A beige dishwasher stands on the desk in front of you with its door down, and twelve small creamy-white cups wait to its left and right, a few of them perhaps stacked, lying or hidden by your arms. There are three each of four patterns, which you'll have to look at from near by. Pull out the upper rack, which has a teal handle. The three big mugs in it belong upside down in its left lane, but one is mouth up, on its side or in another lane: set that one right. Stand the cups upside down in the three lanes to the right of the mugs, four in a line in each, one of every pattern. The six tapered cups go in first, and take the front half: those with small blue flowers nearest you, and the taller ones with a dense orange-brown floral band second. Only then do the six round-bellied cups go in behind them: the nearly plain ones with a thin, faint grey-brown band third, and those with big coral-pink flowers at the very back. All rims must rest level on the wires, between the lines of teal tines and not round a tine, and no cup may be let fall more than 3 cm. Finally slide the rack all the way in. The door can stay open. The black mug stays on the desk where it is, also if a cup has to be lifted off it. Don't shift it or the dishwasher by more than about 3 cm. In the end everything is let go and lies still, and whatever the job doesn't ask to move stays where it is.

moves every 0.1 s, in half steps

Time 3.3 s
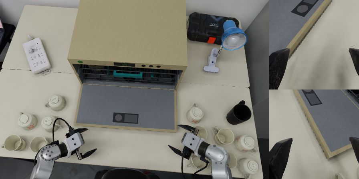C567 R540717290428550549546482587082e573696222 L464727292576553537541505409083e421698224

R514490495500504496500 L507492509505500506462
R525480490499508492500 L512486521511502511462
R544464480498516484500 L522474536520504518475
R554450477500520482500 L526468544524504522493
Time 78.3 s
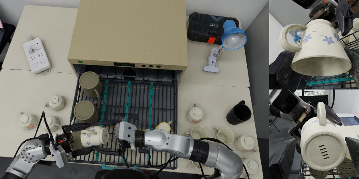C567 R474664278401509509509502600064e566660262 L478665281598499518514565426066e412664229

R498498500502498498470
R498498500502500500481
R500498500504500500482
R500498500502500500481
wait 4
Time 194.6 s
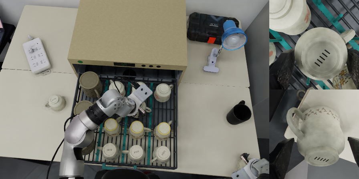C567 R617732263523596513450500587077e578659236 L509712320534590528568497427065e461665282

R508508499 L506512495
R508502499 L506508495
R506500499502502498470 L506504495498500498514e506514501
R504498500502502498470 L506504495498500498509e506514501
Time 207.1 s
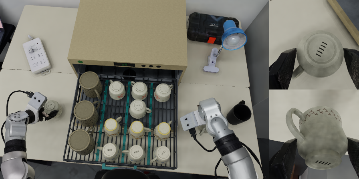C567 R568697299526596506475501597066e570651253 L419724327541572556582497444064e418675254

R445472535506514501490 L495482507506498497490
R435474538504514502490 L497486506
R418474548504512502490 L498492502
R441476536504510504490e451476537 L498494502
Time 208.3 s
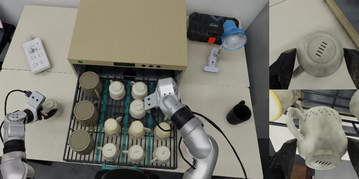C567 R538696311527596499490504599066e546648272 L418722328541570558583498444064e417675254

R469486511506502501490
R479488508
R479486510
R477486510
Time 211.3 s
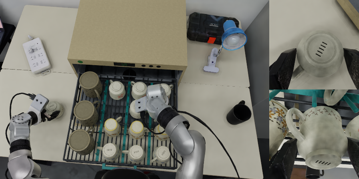C567 R531707312525597502492500600066e538649274 L418732329541570559583498445064e420681257

R500516498 L502518496
R502518498 L504516498
R502516498 L502514498
R502512498 L502512498
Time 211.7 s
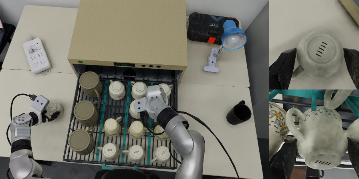C567 R531708312525597502492500600066e538649274 L418733328541570559583498445064e420682257

R502512496498500500514 L504510498500500500514
R502512496498500500509 L504510498500500500509
R501510494496500500506 L504508496498500500506
R501508494 L502504498
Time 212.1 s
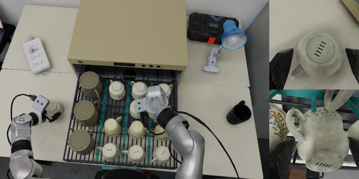C567 R531709312525597502492500600074e538650274 L418734328540570559583499444073e420682257

R500506496 L504506498
L502506498
L502504498
L502504498
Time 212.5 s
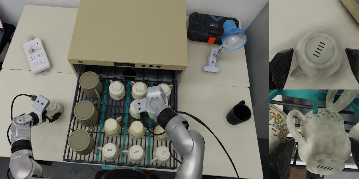C567 R531710312525597501492501600074e538650274 L418734328541570559583498445073e420682257

L502504498
hold
hold
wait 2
R500488500 L500488500
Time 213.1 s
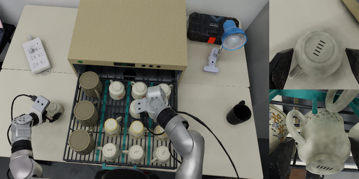C567 R531710312525597501492501600074e538650274 L418734328540570558583498445073e420681257

R500478500 L500478498
R500456500 L498456496
R502440502 L496438498
R518426500502502500500 L498434498494502503500
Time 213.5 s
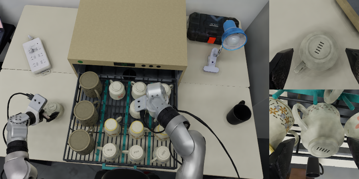C567 R530703312525597501492501600074e538647273 L418727327540571558583498445073e418677255

R536424497502504498500 L498438498487504507500
R562438494 L493468491479504514506
R573458491500502498500 L482498480472504519506
R573474489 L482510478471504517500
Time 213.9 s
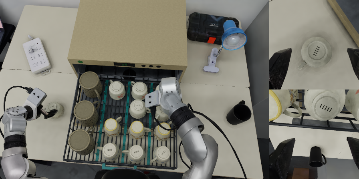C567 R541693311524597501495500600074e544642269 L418721327538579549581497442078e419673258

R548484493 L485508485481502512500
R538486496e513486487 L485512485485500511500
R536486497e511486487 L489512489487500511500
R540486496 L493510493487500509500
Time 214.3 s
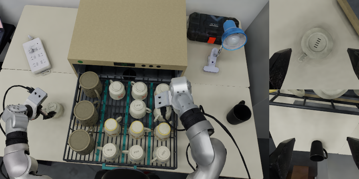C567 R548690310525597500494501600074e547640266 L416723324534585541581496441078e420672260

R534490499500498502500 L493508493489500509500
R526490500 L491508493491500507500
R518492500 L491504495493500507500
R518492502 L494502499494498505500
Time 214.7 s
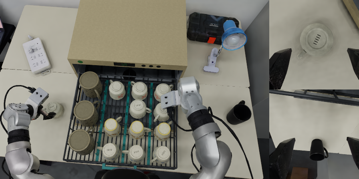C567 R552690310523597501493501600074e550640265 L416725323531588537581496441078e421672261

R518490502 L494502499495498507500
R520490502502498496500 L496504498495498507500
R520492500 L496504498495498507500
R516494500 L498502498494500505500
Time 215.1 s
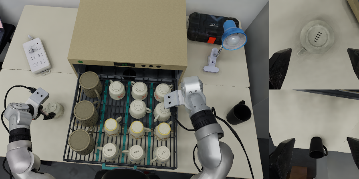C567 R555689310524597501492501600074e551640265 L415726323529590534582496443078e422672262

R510494501
R506494501
R504496502 L494498501
R502496502 L496498502
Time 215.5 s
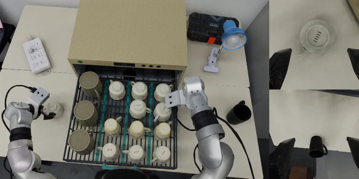C567 R555688310524597501492501600074e551640265 L415726323528590533582496443078e422672263

R502496502
hold
hold
hold
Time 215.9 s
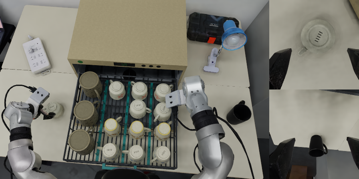C567 R556688310525597502492500600074e551640265 L415726323527590533582496442078e423672263

hold
L505514506
L509528513
L512538517
L503540514
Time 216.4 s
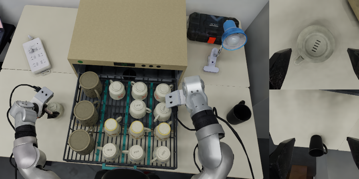C567 R556688310525597502492500600074e551640265 L418730325529590533581495442078e425674266

L501534510
L496524504
L496518502
L498518502
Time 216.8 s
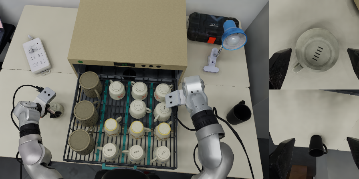C567 R556688310525597502492500600074e551640265 L418734327528590533581496442078e428677268

L500520504
L498518504
L498514504
L498512504
